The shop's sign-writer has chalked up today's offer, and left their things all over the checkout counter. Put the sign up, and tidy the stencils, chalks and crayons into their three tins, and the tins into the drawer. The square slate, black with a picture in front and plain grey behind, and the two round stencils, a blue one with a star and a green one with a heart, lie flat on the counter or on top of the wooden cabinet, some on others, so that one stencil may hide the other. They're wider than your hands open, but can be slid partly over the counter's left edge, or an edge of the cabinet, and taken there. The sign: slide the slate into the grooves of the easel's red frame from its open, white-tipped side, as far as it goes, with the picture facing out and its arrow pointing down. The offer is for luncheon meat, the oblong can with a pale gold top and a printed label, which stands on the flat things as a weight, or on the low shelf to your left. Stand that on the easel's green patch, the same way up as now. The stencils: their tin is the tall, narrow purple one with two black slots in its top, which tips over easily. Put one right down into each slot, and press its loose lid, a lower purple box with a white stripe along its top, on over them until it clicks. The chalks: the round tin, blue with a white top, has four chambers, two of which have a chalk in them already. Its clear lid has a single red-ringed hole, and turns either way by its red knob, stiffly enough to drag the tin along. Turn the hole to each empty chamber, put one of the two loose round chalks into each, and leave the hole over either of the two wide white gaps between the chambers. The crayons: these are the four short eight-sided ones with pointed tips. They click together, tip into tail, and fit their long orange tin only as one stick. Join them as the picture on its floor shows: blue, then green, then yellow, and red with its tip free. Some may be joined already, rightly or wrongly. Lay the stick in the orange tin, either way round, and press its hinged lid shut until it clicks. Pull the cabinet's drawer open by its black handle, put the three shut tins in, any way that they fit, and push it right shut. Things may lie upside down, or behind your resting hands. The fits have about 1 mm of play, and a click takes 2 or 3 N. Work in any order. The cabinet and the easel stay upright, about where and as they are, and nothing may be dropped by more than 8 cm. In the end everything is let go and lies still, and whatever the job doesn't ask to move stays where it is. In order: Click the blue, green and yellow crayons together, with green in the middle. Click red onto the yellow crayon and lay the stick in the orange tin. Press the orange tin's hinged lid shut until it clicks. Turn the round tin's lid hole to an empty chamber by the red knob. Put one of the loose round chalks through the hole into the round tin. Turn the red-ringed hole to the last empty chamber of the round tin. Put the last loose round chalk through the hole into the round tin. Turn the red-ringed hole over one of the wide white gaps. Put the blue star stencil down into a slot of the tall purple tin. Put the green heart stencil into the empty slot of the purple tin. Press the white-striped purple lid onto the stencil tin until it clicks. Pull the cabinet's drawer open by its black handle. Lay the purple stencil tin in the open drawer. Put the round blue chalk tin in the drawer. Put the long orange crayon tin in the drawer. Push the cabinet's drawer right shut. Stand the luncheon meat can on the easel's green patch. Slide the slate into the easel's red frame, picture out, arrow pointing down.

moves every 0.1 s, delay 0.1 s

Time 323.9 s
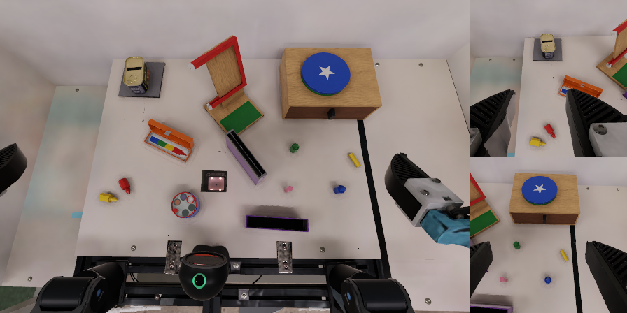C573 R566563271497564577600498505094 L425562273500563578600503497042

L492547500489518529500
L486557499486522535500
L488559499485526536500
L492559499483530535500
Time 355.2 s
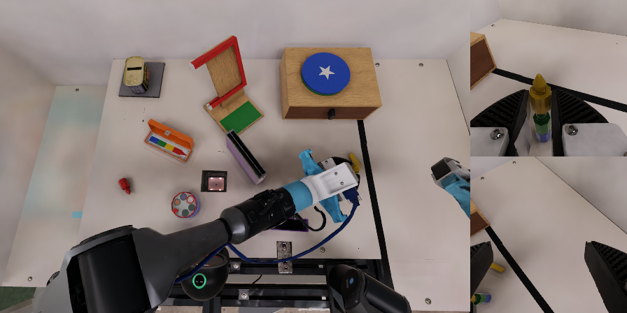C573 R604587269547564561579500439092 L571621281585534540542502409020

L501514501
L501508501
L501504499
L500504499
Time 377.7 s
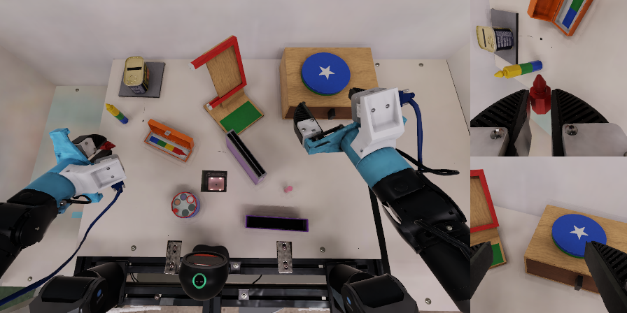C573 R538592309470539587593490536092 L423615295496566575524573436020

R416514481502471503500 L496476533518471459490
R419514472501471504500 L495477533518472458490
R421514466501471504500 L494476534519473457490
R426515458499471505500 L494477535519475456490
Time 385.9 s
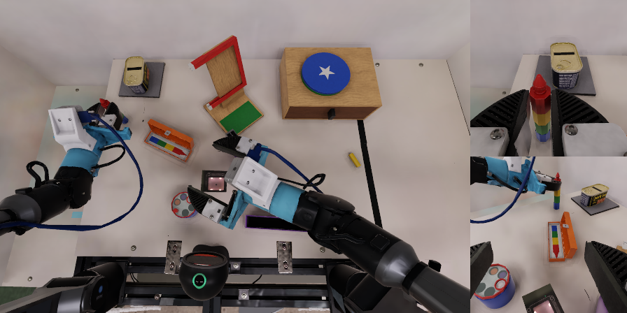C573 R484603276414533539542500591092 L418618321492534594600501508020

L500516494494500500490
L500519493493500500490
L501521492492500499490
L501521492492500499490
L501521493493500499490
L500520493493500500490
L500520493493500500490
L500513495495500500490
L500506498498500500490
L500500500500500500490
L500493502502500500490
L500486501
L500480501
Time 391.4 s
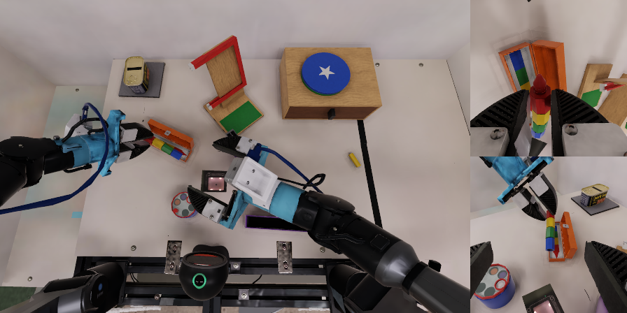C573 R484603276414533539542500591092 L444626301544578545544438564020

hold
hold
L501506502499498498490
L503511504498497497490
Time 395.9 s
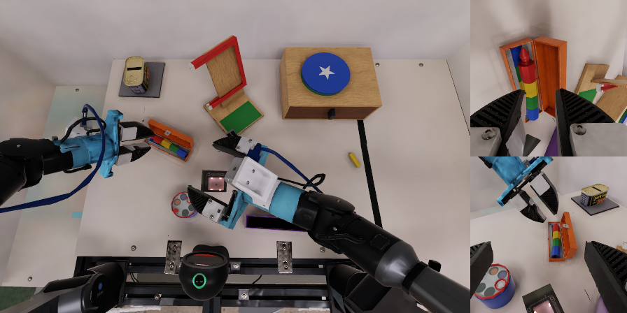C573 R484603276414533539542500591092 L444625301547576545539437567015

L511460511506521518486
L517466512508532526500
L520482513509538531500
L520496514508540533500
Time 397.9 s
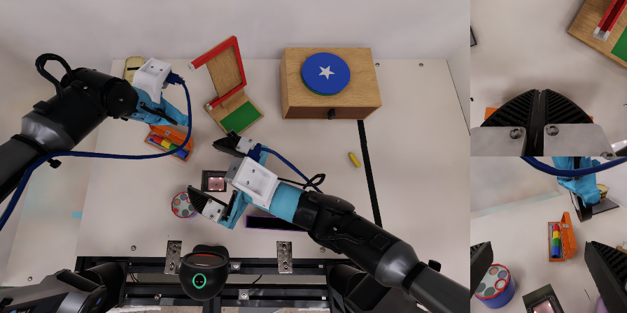C573 R484603276414533539542500591092 L460623316510594533595501467000

hold
hold
L500508499
L500516499
L500523500499499500500
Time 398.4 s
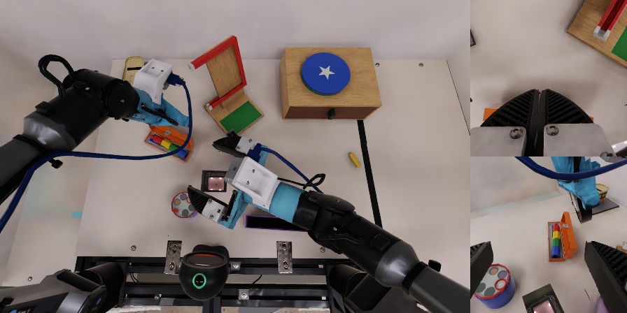C573 R484603276414533539542500591092 L460624316510594533594501467000

L500525500
L500516501
L500507501
hold
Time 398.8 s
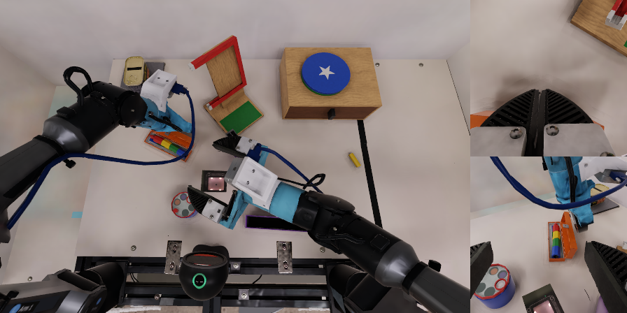C573 R484603276414533539542500591092 L460631316510594532594501467000

hold
L497498495
L494497490
L492495487
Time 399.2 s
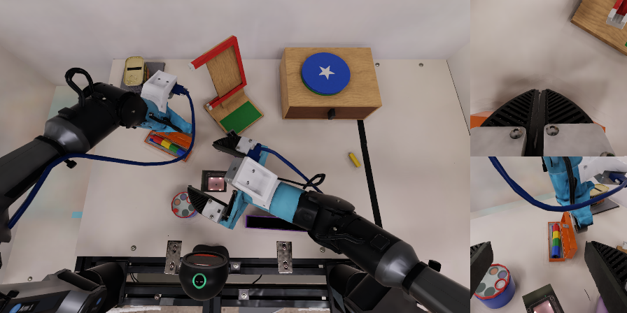C573 R484603276414533539542500591092 L459632314509594531594501467000

L492490487
L492489487
L491489487
L491492487
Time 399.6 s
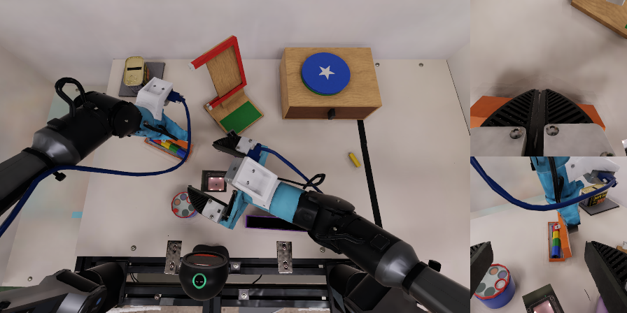C573 R484603276414533539542500591092 L458631309509595531594501467000

L491494487
L491497487
L490499488
L491502489
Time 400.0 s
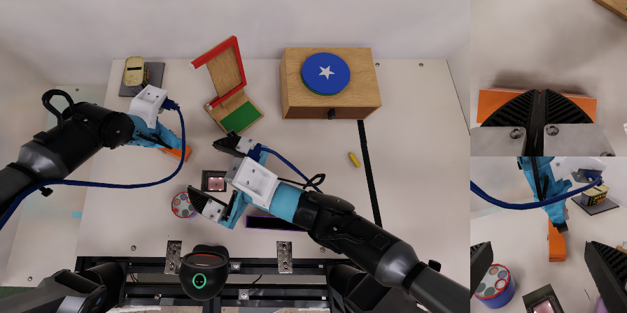C573 R484603276414533539542500591092 L455631304509595531594502467000

L492504490
L495502494
L498498498
L498498499
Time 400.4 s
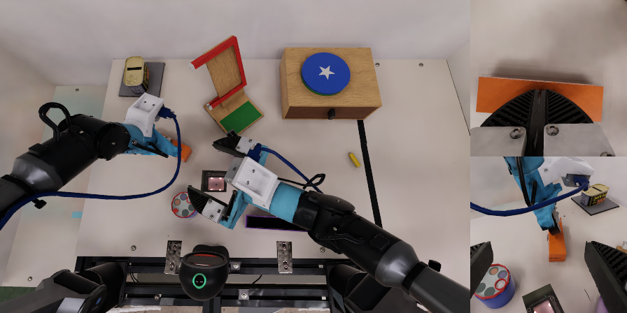C573 R484603276414533539542500591092 L453632302509594532594502466000

L498498499
L498498499
L499498499
L499498499
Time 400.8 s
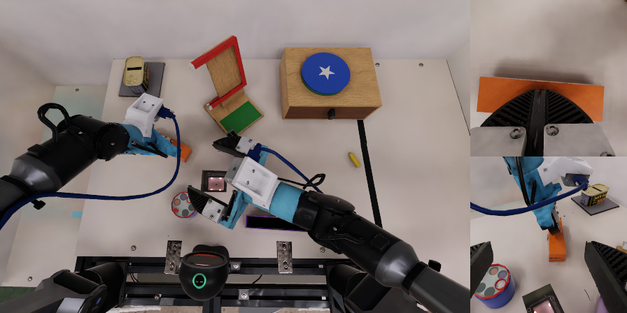C573 R484603276414533539542500591092 L453632302509594533594502467000

L500498499
hold
hold
hold
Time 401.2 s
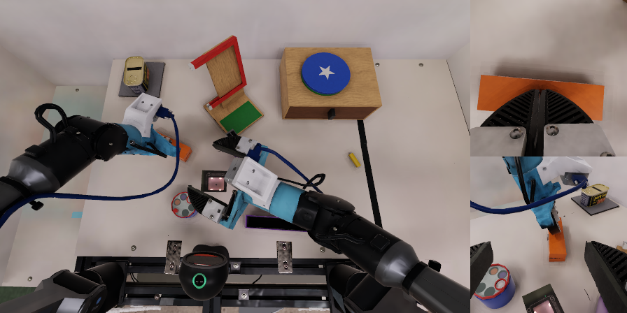C573 R484603276414533539542500591092 L453632302510594533595502467000

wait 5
L498504498
L496508495499500501500
L496511492497500501500
L495514490495500502500
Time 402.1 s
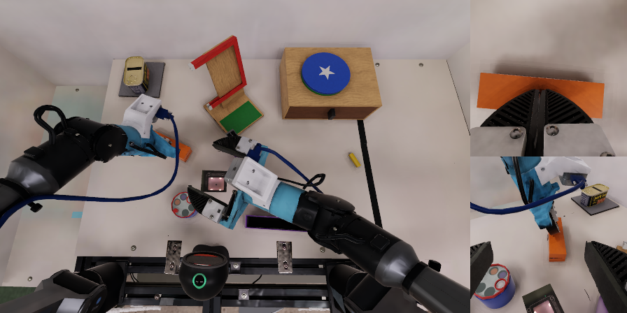C573 R484603276414533539542500591092 L453632301510594533595501467000

L495513491495500502500
L497510493496500501500
L497510494496500501500
L497510494496500502500
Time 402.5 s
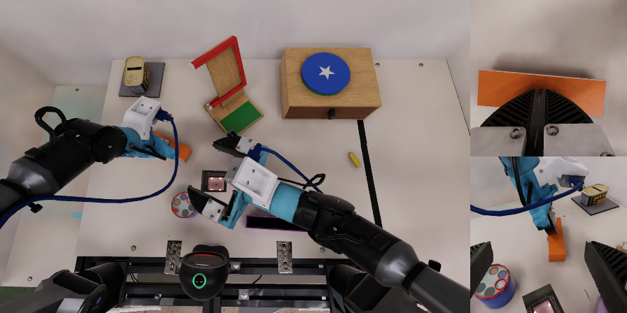C573 R484603276414533539542500591092 L452633300510594532595501467000

L497510494497500502500
L497510494497500502500
L497509494497500502500
L497509494497500501500
L499499499497500501500
L501489504
L501479504
L501469505
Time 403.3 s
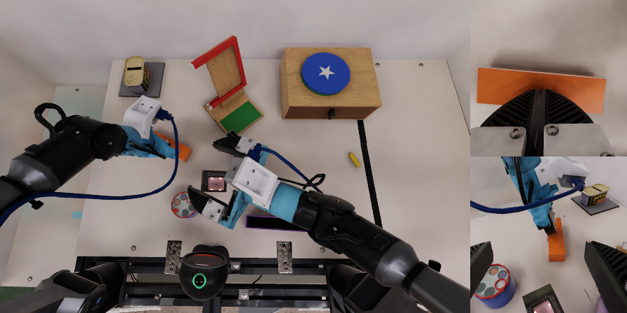C573 R484603276414533539542500591092 L452632299508596526595501467000

L502473508503500500500
L502479508504500500500
L501485508505500499500
L501487508505500499500
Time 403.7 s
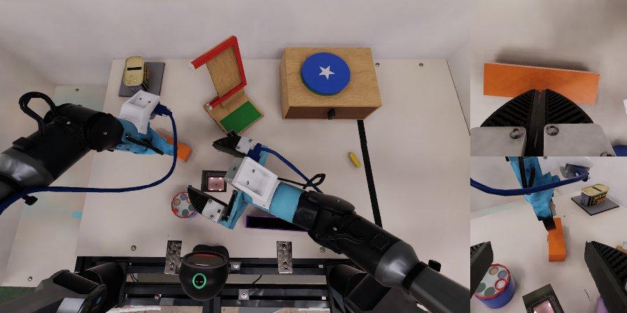C573 R484603276414533539542500591092 L452629299508597524595500468000

L501487508505500499500
L502487508505501499500
L501489508505500499500
L501493506504500500500
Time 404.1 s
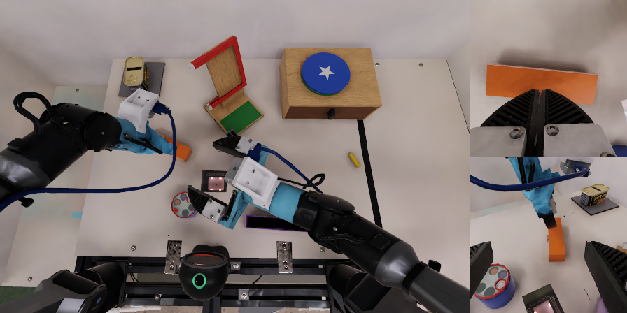C573 R484603276414533539542500591092 L452627300508596526595501468000

L501496504
L501498503
L502499502
L502499501
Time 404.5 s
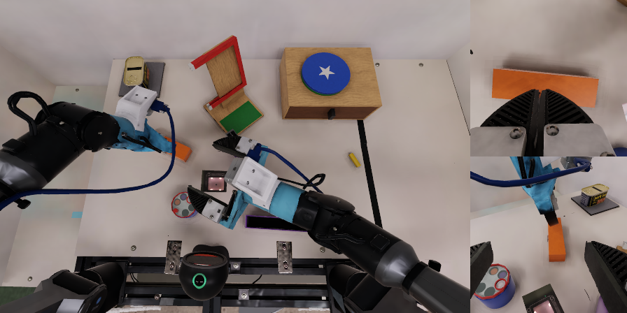C573 R484603276414533539542500591092 L452626301508596528595502468000

hold
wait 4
L493494505509503502540
L487487510519505505540
L473478519532507508540
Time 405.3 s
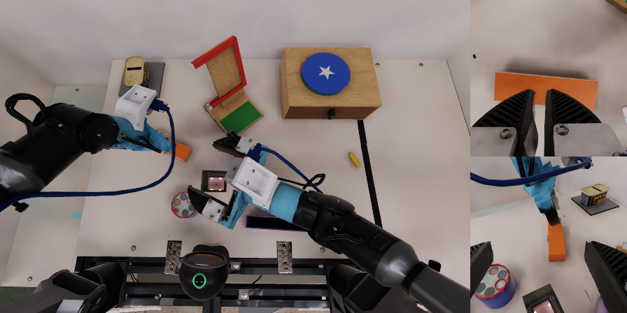C573 R484603276414533539542500591092 L451623303507593537594506467030

L463473526540509510540
L474469518543515506540
L489467508543522503532
L506472494534523500516
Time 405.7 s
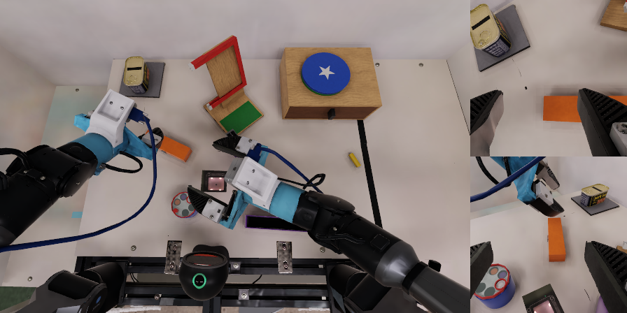C573 R484603276414533539542500591092 L442614308509567574588530462085

L520485480522524498505
L535492463516530495500
L545504444509534493500
L549512431504536491500
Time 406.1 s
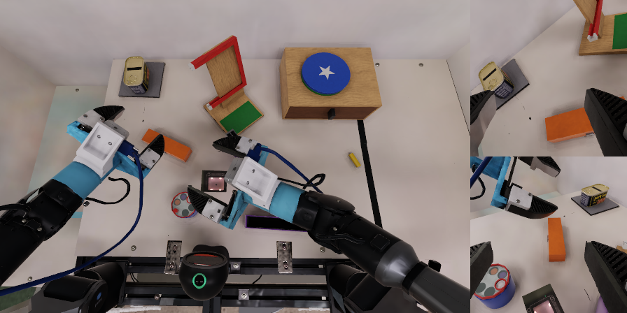C573 R484603276414533539542500591092 L451608299536546581573540445089

L546520425496533490500
L542525422491531489500
L535528425485526489500
L529528429481522488500
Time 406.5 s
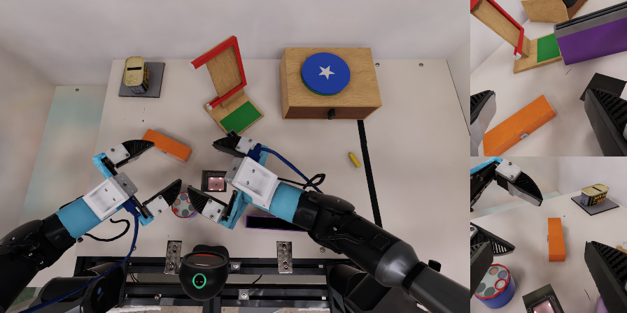C573 R484603276414533539542500591092 L464613279564543563555531423089

L520526445478515489500
L513525459476510490500
L506518477482504493500
L502512488489501496500
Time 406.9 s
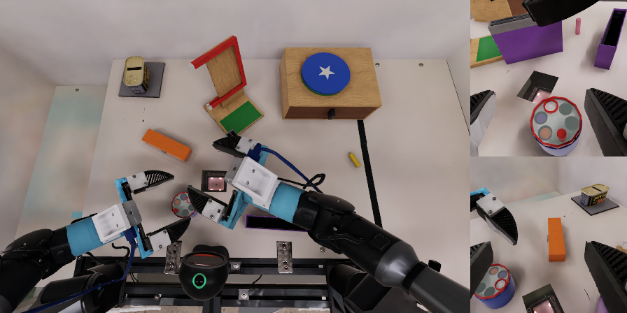C573 R484603276414533539542500591092 L471619262579545542542510410089

L501507494494499498500
L500505496496499498500
L500505497496499498500
L500505497497499498500
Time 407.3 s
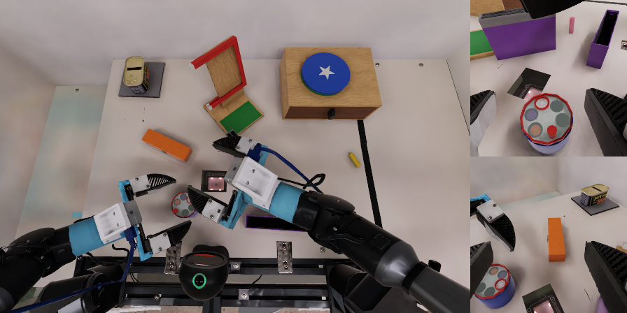C573 R484603276414533539542500591092 L471621261580546539542505409089

L500503497
hold
hold
hold
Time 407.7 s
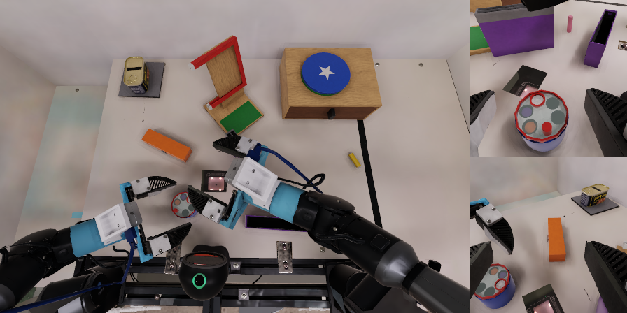C573 R484603276414533539542500591092 L471622260580545538542502409089

hold
L500508501499502501500
L500516501499505502500
L500521502500507502500
L499522503501508503500
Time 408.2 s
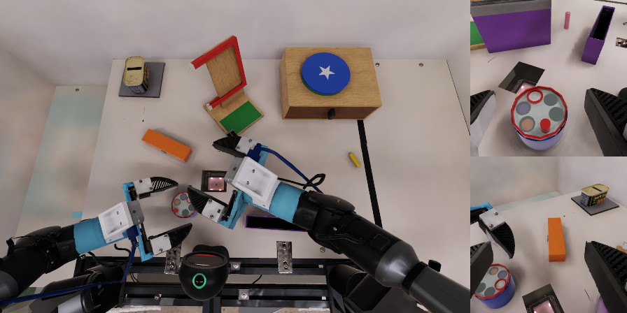C573 R484603276414533539542500591092 L472626259582547533538500408089

L498522504502508503500
L498522505502508503500
L498522505502508504500
L498523505502508504500
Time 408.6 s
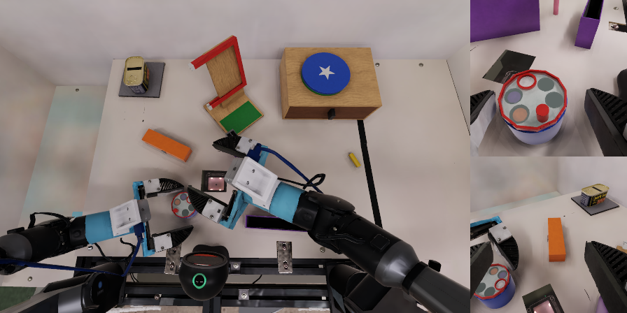C573 R484603276414533539542500591092 L472633259584548525529499404089

L498516505502505503500
L498509504502503502500
L499504503502502502500
L499502503
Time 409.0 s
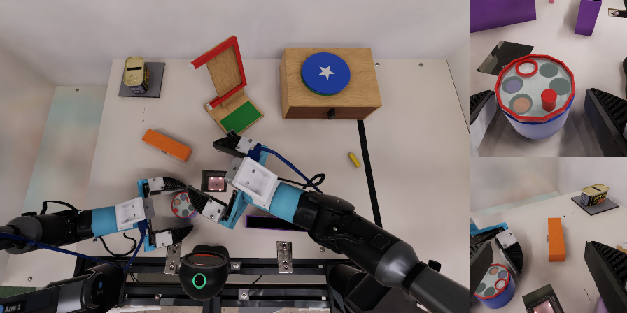C573 R484603276414533539542500591092 L472637259584549522526499403089

L499501503
L499502502
L499501502
hold
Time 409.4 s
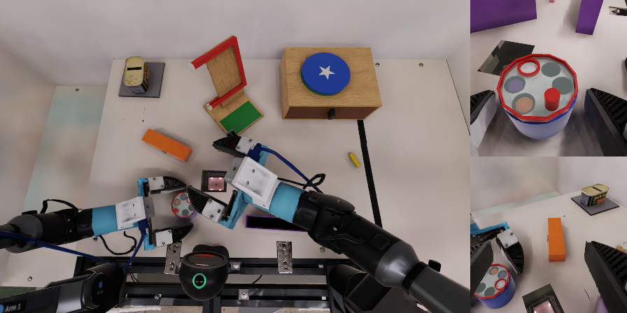C573 R484603276414533539542500591092 L471637260584550522525501403089

hold
hold
L500500499500500500463
L500500499500500500463
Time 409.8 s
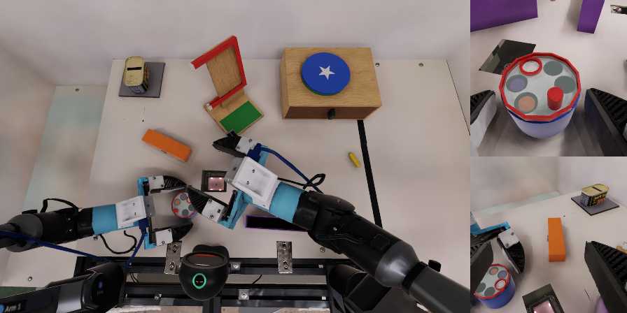C573 R484603276414533539542500591092 L471637260584550522525501403083

L500500499500500500476
L500500499500500500490
L500500499500500500489
L500500499500500500489
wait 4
L496495505500497500490
L492490511500494500490
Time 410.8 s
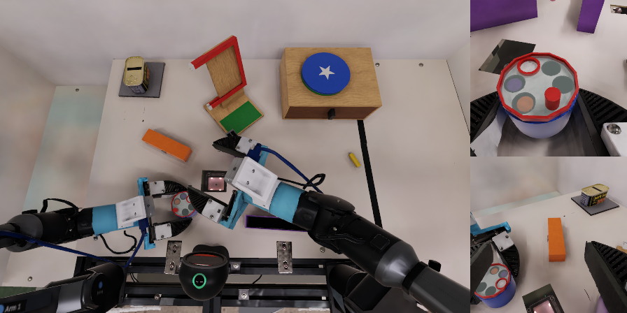C573 R484603276414533539542500591092 L471637260583551522525501403064

L488489516499491499490
L487491520500489499490
L485493523500488499490
L485494526501488499490
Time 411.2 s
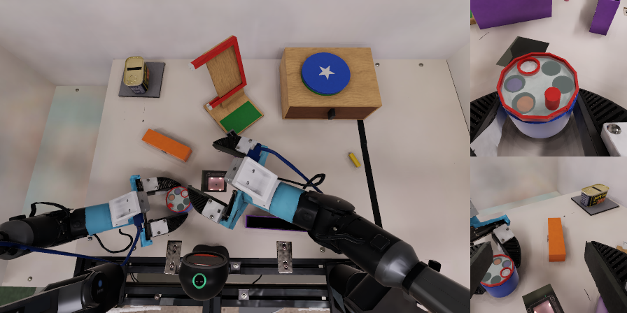C573 R484603276414533539542500591092 L468636263581552529533500406064

L483496529501487499490
L483497530502486498490
L483500529501486498490
L484502527501487498490
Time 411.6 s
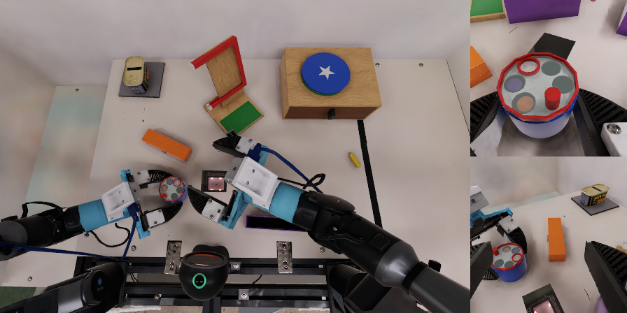C573 R484603276414533539542500591092 L462636271576552540547500412064

L486509520500490500490
L488515514499493501490
L492512510499496501490
L494508507499497501490
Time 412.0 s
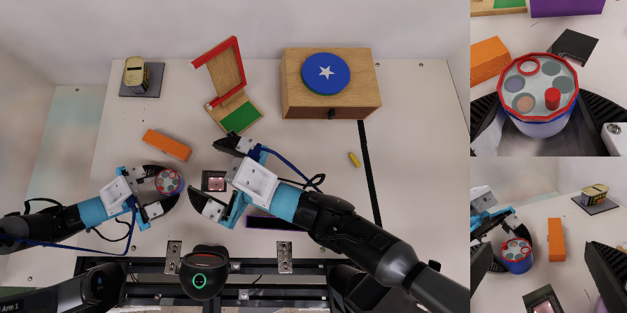C573 R484603276414533539542500591092 L460638275574550545552501415064

L493508506498497502490
L493508506498497502490
L493508506498497502490
L493508506498497502490
L493508506498497502490
L493508506498496502490
R484506498500494497460 L493508506498496502490
R468511496499489494460 L493508506498497502490
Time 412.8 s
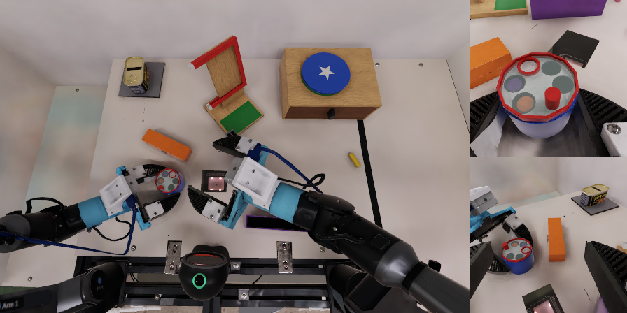C573 R483604276414534539541501591079 L459638275573550546553501415064

R455522490498481490460 L495508501498499503490
R450532484497476488460 L498508495497501503490
R457531479497478488472 L498508496497501503490
R464524474497481490488 L497508497498500503490
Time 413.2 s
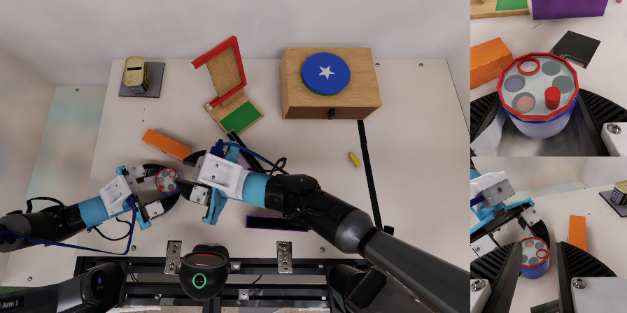C573 R470611273412543520522500597027 L459638275574550546553501415064

R471515482498488494500 L497508497498500503490
R475512492499494497500 L497508497498500503490
R477512500 L497508497497500503490
R477512503 L497508497497500503490
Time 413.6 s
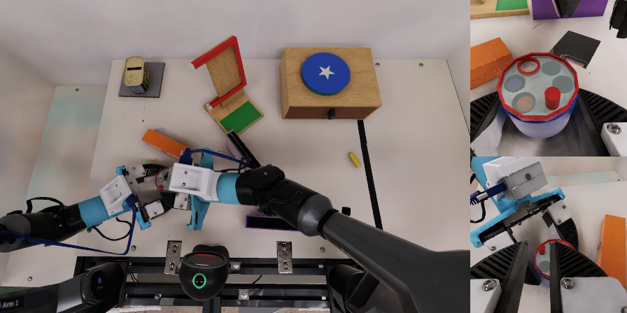C573 R459618267414550506508502600020 L459638275574550546553501415064

R484507504 L497508497498500503490
R492503505 L497506497498500502490
R498499504 L498506497498500502490
R499498504 L498506497498500502490
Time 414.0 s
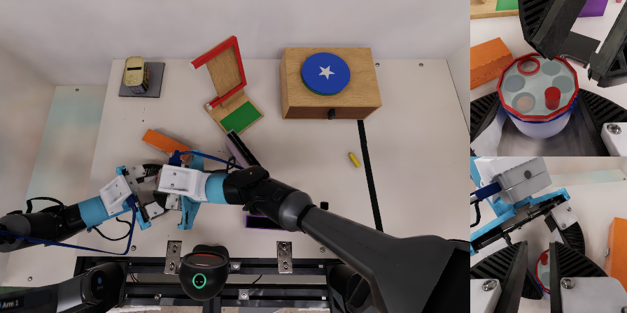C573 R456620267414550506508502600020 L459638275574550546553501415064

R499499504 L498507497498500502490
R499498504 L498507497498500502490
R499499503 L498506497498500502490
L498506497498500502490
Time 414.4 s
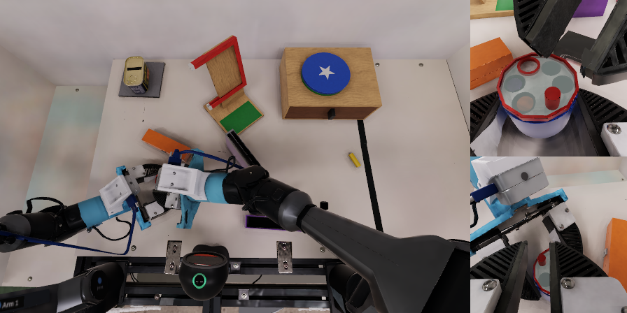C573 R456620268414550507509501600020 L459638275574550546553501415064

L498506497498500502490
L498507497498500502490
R498506500 L498506497498500502490
R495512500500499501500 L498506497498500502490
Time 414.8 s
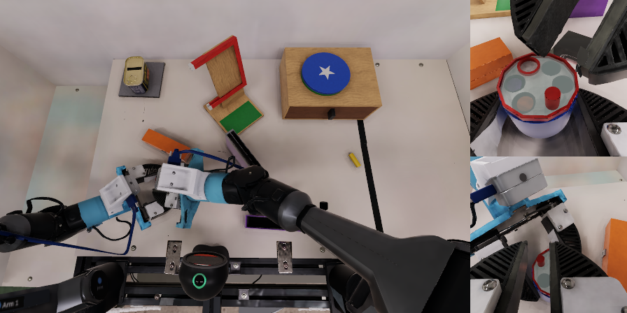C573 R455620268414550507509501600020 L459638275574550546553501415064

R493516500 L497507497498500502490
R492517499 L497506497498500502490
R493509498 L498506497498500502490
R495502497 L498506497498500502490
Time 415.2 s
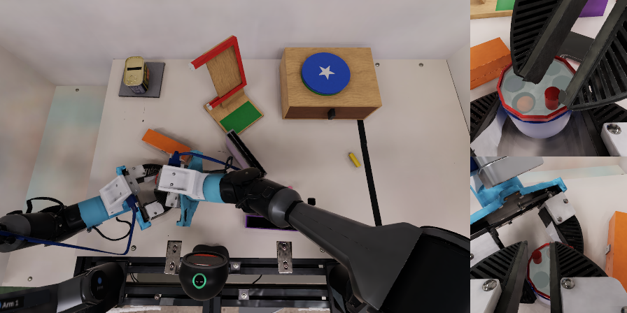C573 R454626269414551507509501600020 L459638275574550546553501415064

R497497498 L498506497498500502490
R498496497 L498506497498500502490
R498496497 L498506497498500502490
R498497497 L498507497498500502490
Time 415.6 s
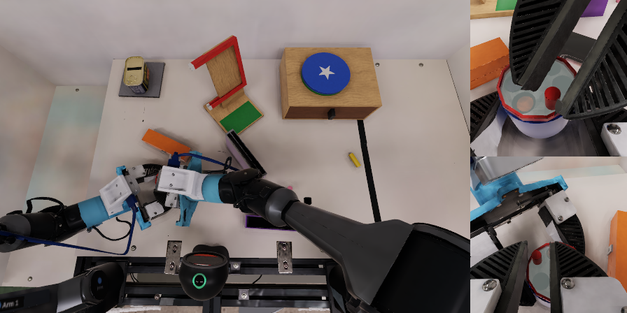C573 R453627269414551507509501600020 L459638275574550546553501415064

R499497498 L498506497498500502490
R499498499 L498506497498500502490
L498507497498500502490
L498507497498500502490
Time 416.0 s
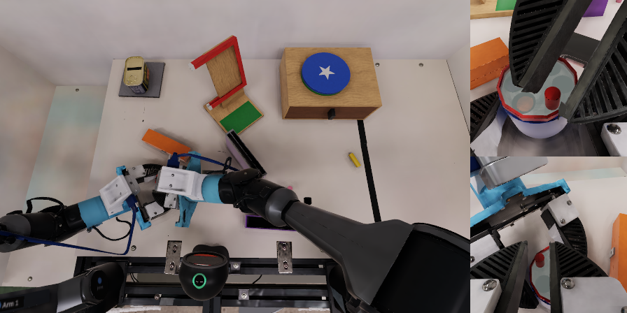C573 R453626268413550506508501600020 L459638275574550546553501415064

L498506497498500502490
R500500500501500500487 L498506497498500502490
R500500500501500500487 L498506497498500502490
R501500500501500500493 L498507497498500502490
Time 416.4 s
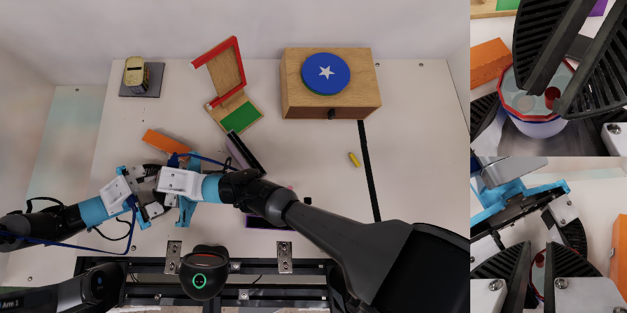C573 R453626268413549507508501600009 L459638275574550546553501415064

L498507497498500502490
L498506497498500502490
L498506497498500502490
L498507497498500502490
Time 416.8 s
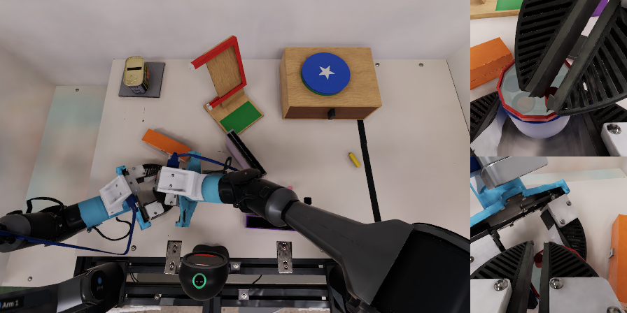C573 R453626268413549507508500600009 L459638275574550546553501415064

L498506497498500502490
R499499502 L498506497498500502490
R497498504 L497506497498500502490
R496498507 L498507497498500502490
R495498510 L498506497498500502490
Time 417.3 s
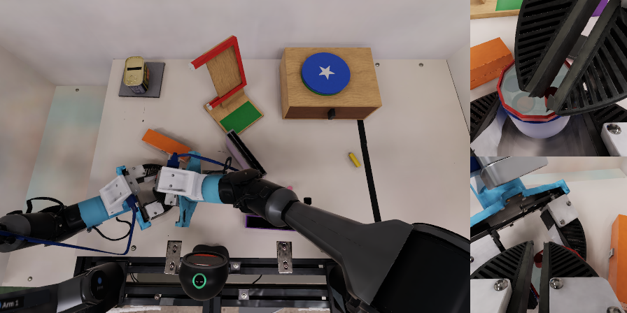C573 R453626268413549507508500600009 L459638275574550546553501415064

R495499512 L498506497498500502490
R496499513 L498507497498500502490
R495499512 L498506497498500502490
R495500512 L498506497498500502490
